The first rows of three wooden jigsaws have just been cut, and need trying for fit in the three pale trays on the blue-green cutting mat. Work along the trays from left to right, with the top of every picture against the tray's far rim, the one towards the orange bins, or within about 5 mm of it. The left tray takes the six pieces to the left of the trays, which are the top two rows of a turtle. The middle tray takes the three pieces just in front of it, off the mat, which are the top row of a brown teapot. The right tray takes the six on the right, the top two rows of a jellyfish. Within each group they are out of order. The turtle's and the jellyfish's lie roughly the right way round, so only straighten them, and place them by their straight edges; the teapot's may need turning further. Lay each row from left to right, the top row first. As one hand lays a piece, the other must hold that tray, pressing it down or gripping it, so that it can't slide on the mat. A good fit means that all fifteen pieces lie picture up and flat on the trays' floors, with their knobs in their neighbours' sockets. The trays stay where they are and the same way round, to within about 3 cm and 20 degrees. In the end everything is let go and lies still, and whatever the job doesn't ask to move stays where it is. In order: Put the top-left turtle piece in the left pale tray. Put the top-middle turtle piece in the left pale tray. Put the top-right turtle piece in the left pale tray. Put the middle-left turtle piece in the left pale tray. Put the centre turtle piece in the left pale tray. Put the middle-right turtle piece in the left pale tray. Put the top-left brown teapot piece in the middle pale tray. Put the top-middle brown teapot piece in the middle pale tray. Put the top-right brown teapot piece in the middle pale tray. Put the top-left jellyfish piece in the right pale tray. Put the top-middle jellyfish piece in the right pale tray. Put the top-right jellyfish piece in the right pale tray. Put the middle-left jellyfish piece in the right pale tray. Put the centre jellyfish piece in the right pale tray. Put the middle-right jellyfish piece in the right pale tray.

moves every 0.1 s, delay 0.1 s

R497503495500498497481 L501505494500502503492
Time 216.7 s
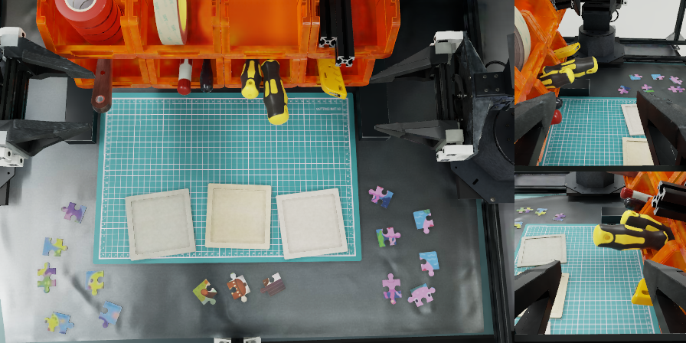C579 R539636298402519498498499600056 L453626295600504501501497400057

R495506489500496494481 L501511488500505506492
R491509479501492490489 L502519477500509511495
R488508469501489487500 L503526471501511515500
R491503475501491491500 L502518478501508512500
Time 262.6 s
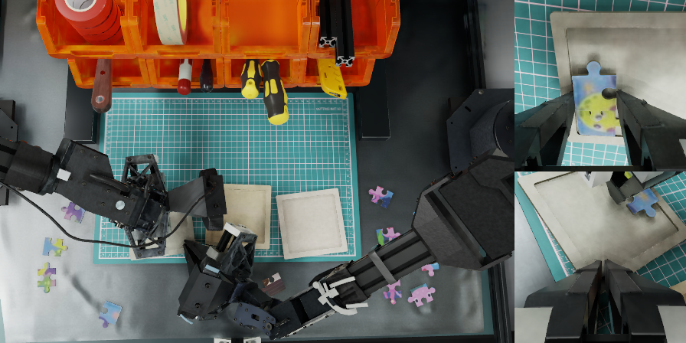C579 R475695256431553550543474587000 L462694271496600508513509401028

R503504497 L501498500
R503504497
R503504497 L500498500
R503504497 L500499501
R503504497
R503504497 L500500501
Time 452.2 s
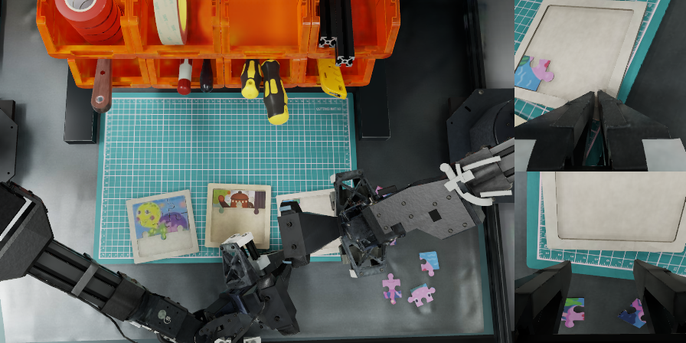C579 R545689262501600503481497598042 L519693253568552552543528414000

R539499478499495500500 L498506500
R538500478498495500500 L498506500
R539502477498496500500 L498506500
R538503477498496500500 L498506500
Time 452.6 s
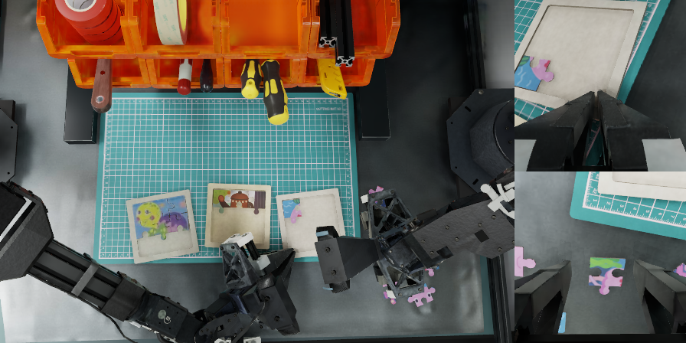C579 R557689255501600502476498597042 L519693253568552552543528414000

R537503475499496500500 L498506500
R535505475499496500500 L498506500
R532505475499496500500 L498506500
R524503483499497500500 L498506500
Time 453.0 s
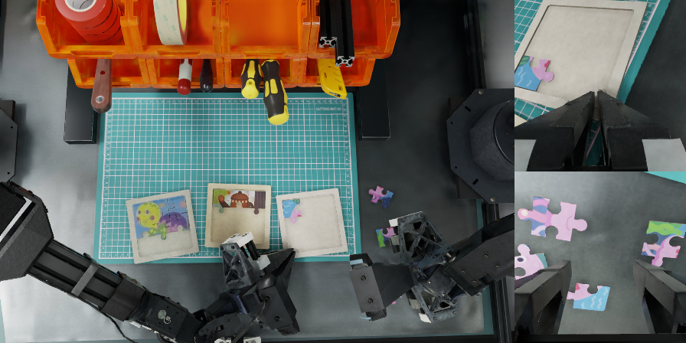C579 R568690246501600501472500596042 L519693253568552552543528414000

R518505486499497499500 L498506500
R515506486 L498506500
R514507486 L498506500
R512506487500498499500 L498506500
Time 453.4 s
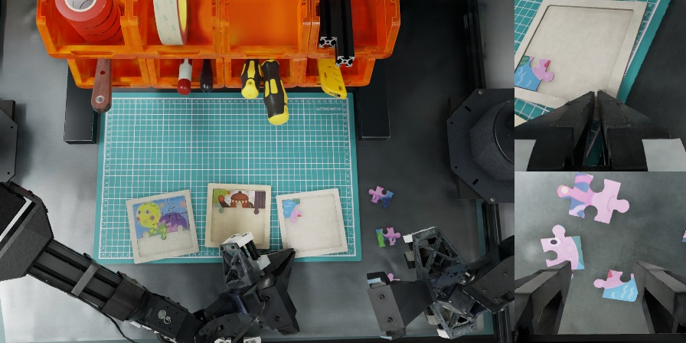C579 R573692241501600500470500595042 L519693253568552552543528414000

R509504487 L498506500
R507504488 L498506500
R507504490500499500500 L498506500
R507504490 L498506500
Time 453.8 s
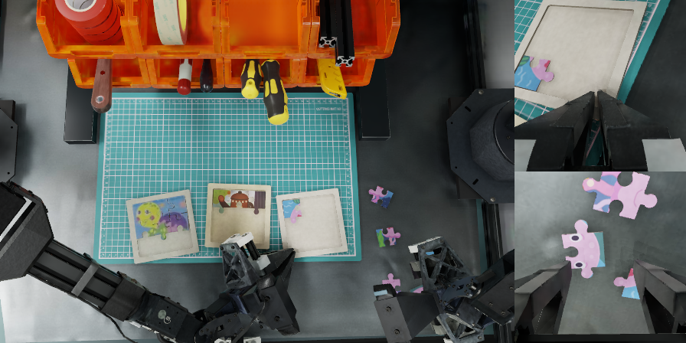C579 R574693238501600500468501595042 L519693253568552552543528414000

R508504490 L498506500
R507503491 L498506500
R505502494 L498506500
R503501496 L498506500
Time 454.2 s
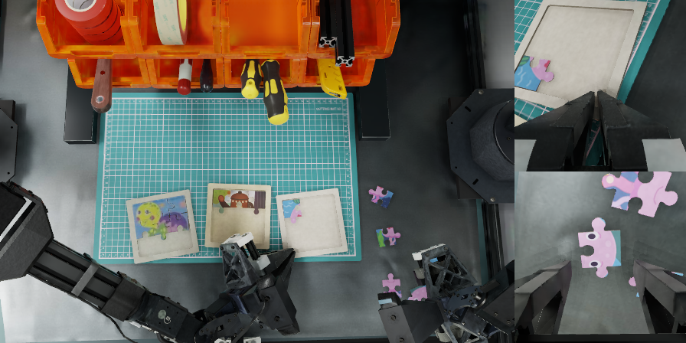C579 R576693236501600500468501595042 L519693253568552552543528414000

R503502498 L498506500
R503502498 L498506500
R503501499 L498506500
R502500499 L498506500
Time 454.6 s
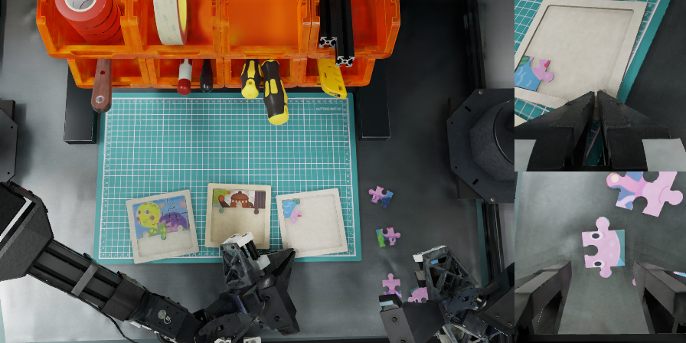C579 R576694235501600500468501595042 L519693253568552552543528414000

L498506500
L498506500
L498506500
L498506500
L498506500
L498506500
L498506500
R500503501500498500500 L498506500
R501507503 L498506500
R501508503 L498506500
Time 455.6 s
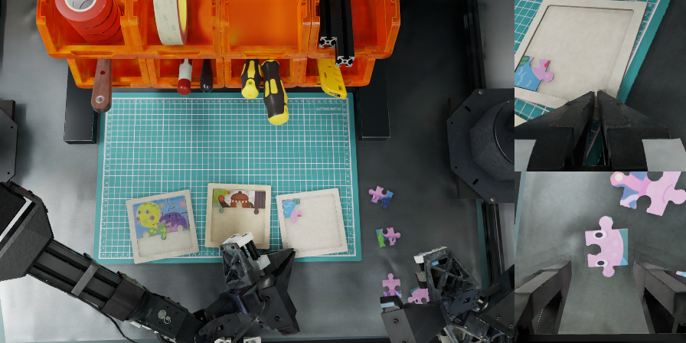C579 R576694235501600499467501594042 L519693253568552552543528414000

R502508505501498499500 L498506500
R502508505 L498506500
R502509505 L498506500
R502509505 L498506500
